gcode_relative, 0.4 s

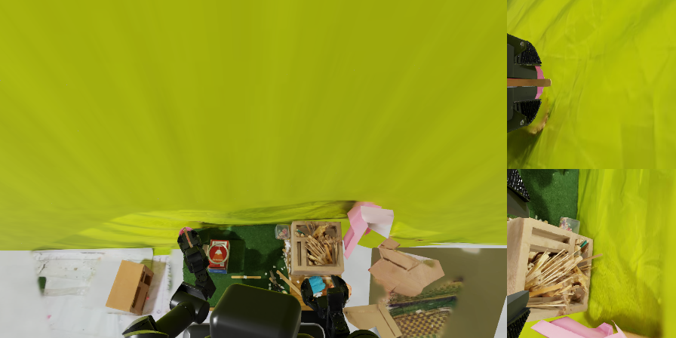R 274 -232 204, 82 10 -57, 13 -99 0, 82. L 443 264 127, 83 39 -40, 42 -91 0, 9. Camera 59 21 1600, 41 -1 -91, -1 -100 1

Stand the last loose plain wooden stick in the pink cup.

T1 G91 G1 X0.0 Y0.0 Z0.0 A0.0 B0.0 C0.0 S82.4
T2 G91 G1 X0.5 Y-0.4 Z0.2 A-0.1 B0.1 C0.0 S21.4
